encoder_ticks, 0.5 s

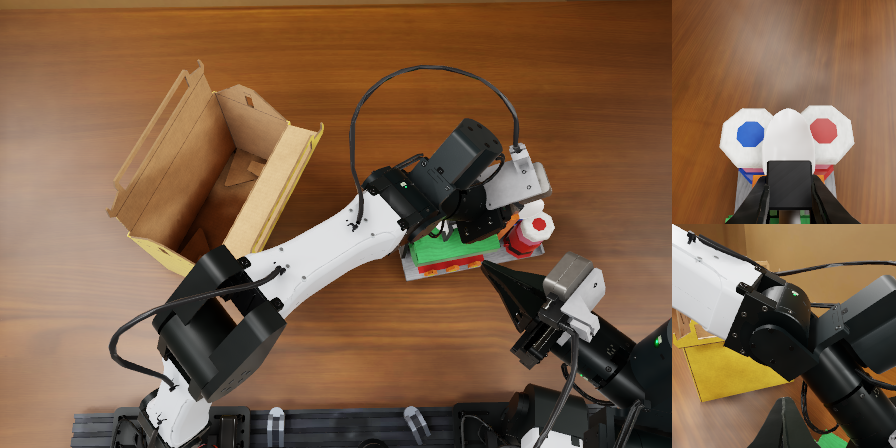R joints -16 22 46 -41 -59 -18, 163 -141 338, 69 70 -17, 72 -70 2, 0. L joints -50 118 91 -16 21 18, 300 -224 162, 15 -77 -62, -98 -19 0, 20. Camera 28 21 917, 31 0 -95, -1 -100 0
1866,2303,2566,1583,1373,1848,0,1477,3386,3082,1869,2289,2258,20

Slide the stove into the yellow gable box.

1866,2303,2566,1583,1373,1848,0,1476,3365,3146,1790,2288,2254,0
